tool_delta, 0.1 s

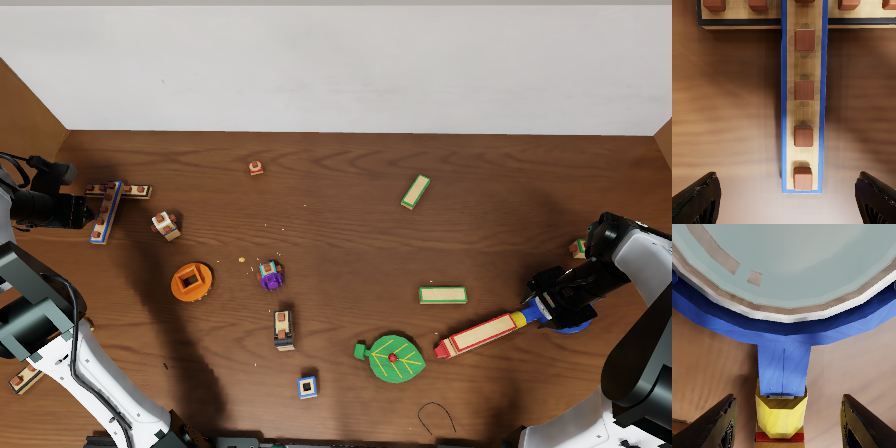R 370 708 198, -24 97 -10, 37 -1 -93, 48. L -575 667 405, -1 92 40, 100 3 -5, 63. Camera 754, -2 87 49, 100 2 0

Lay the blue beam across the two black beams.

R505496473503504500501 L490507529497497499501
